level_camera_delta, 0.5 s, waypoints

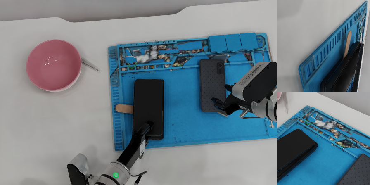R 213 831 257, -37 83 41, 71 -3 70, 42. L 26 883 177, 50 43 75, 2 -87 48, 30. Camera 939, 0 95 30, 100 0 0

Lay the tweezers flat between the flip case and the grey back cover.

R500500500500500500501 L499499472499500499501
